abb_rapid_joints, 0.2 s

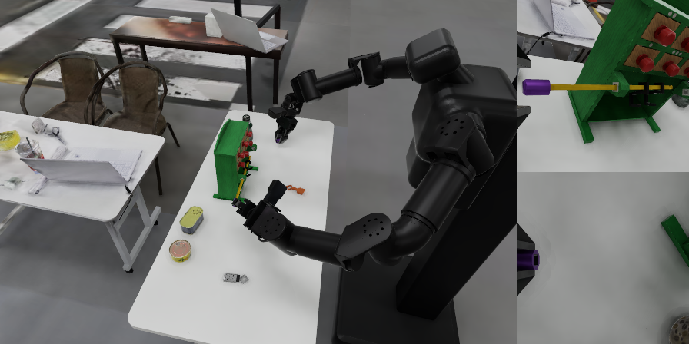R joints -50 -45 65 -74 -23 45 41, 537 -306 50, 23 25 -94, 81 -58 5, 18. L joints -49 54 -73 -74 6 -16 -17, 577 214 146, 59 -62 -51, -70 -8 -71, 36. Camera 330 950 1042, 17 -70 -69, -97 -24 0
T_ROB_R: MoveAbsJ [-50.4,-45.1,64.7,-73.6,-22.6,45.1,41.0], vmax, fine, tool0;
T_ROB_R: g_MoveTo 18.0;
T_ROB_L: MoveAbsJ [-48.8,54.0,-73.2,-74.2,5.8,-16.3,-17.1], vmax, fine, tool0;
T_ROB_L: g_MoveTo 35.7;

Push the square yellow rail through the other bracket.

T_ROB_R: MoveAbsJ [-43.3,-48.3,58.4,-78.3,-28.5,39.9,33.6], vmax, fine, tool0;
T_ROB_R: g_MoveTo 0.0;
T_ROB_L: g_MoveTo 36.5;
